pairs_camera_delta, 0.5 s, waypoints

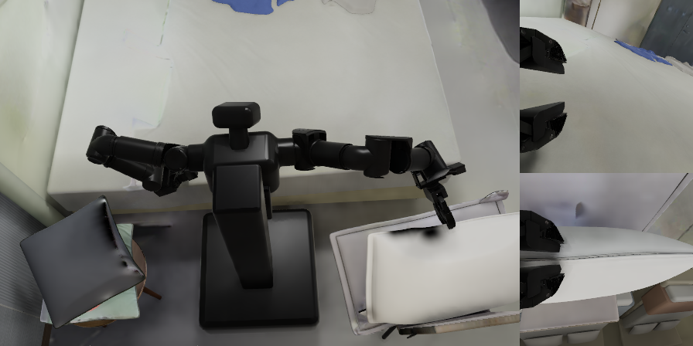R 691 188 1707, 44 87 22, 4 22 -97, 19. L -358 -77 2147, 14 -57 81, 42 77 48, 45. Camera 1953, -6 -45 -89

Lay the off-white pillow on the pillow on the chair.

R: position x=-6 y=-15 z=+92 rotation rx=-22.1 ry=+2.9 rz=+0.0 grip=-19 | L: position x=+0 y=+0 z=+0 grip=+1
